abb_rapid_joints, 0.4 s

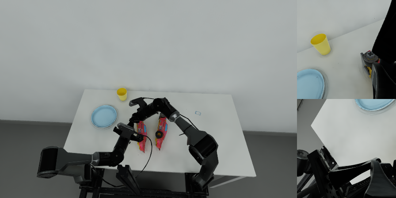R joints 41 104 -92 36 61 -13, 264 71 242, -1 64 -77, 64 -59 -50, 20. L joints -76 75 -35 87 58 -106, 246 83 215, 92 -17 -36, -27 -93 -25, 14. Camera -134 -39 1023, 57 3 -82, 5 -100 -1
T_ROB_R: MoveAbsJ [40.6,104.2,-92.0,36.1,60.7,-12.9], vmax, fine, tool0;
T_ROB_R: g_MoveTo 20.0;
T_ROB_L: MoveAbsJ [-75.9,75.0,-34.8,86.6,57.5,-106.2], vmax, fine, tool0;
T_ROB_L: g_MoveTo 13.5;

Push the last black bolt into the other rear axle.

T_ROB_R: MoveAbsJ [40.5,104.3,-91.9,36.4,60.8,-12.9], vmax, fine, tool0;
T_ROB_R: g_MoveTo 8.3;
T_ROB_L: g_MoveTo 31.4;
